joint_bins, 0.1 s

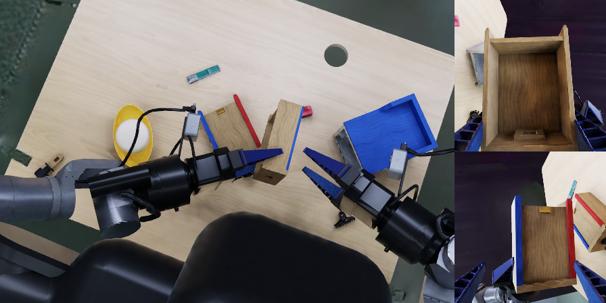R joints -1 -19 3 -86 -103 70 -98, 306 -54 205, 36 91 -19, -13 -16 -98, 101. L joints -14 46 -68 -93 46 -29 15, 295 8 179, 61 -77 -17, 13 -11 99, 88. Camera 118 24 1226, 15 6 -99, 35 -94 0

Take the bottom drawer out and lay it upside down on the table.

127 131 128 134 125 128 125 251 128 128 127 129 129 124 124 192
